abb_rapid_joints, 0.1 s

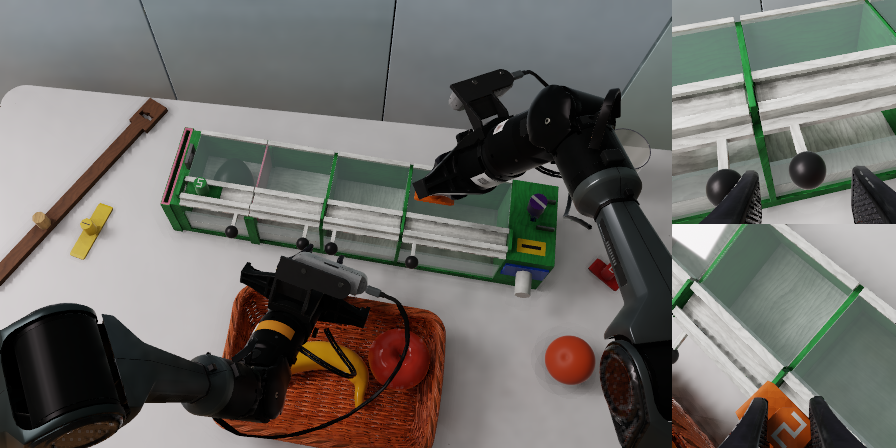R joints 16 116 -98 24 63 -28, 429 -112 191, 13 46 -88, 60 -74 -30, 17. L joints -58 120 -43 -57 -53 20, 339 22 109, 86 -21 -47, -24 -97 -2, 35. Camera 20 -35 939, 41 5 -91, 12 -99 0
T_ROB_R: MoveAbsJ [15.9,115.6,-97.6,23.5,63.4,-28.3], vmax, fine, tool0;
T_ROB_R: g_MoveTo 16.6;
T_ROB_L: MoveAbsJ [-58.5,120.1,-42.6,-56.7,-53.4,20.1], vmax, fine, tool0;
T_ROB_L: g_MoveTo 34.8;

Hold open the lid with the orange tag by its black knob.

T_ROB_R: g_MoveTo 9.1;
T_ROB_L: MoveAbsJ [-56.8,122.7,-44.4,-53.3,-54.0,17.7], vmax, fine, tool0;
T_ROB_L: g_MoveTo 36.3;
